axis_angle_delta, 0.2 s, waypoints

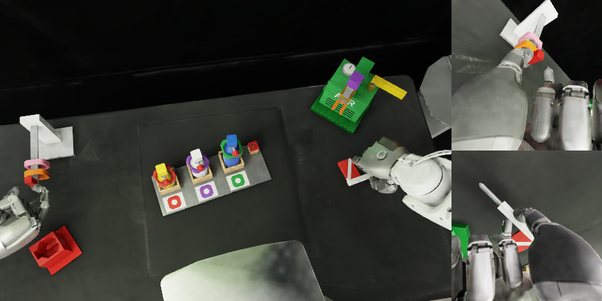R 374 -367 60, 0 -21 -98, -98 -18 4, 9, tips -46 -86 194, -45 -101 194, -27 -76 100, -7 -79 93, 14 -82 84. L 456 407 168, 96 -5 -27, -4 -100 4, 31, tips -47 75 196, -45 114 196, -26 77 98, -6 78 94, 16 80 88. Camera 170 25 1028, 32 -6 -94, -18 -98 0

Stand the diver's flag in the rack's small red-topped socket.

right position: 0.0 0.3 0.0; rotation: 0.63 -0.38 -0.68 0.2; gripper: 0.0; thumb: 0.0 0.0 0.0; index: 0.0 0.0 0.0; little: 0.0 0.0 0.0
left position: 0.1 0.0 0.0; rotation: 0.45 -0.01 -0.89 0.7; gripper: 3.3; thumb: 0.0 0.0 0.0; index: 0.0 0.0 0.0; middle: 0.0 0.0 0.0; little: 0.0 0.0 0.0
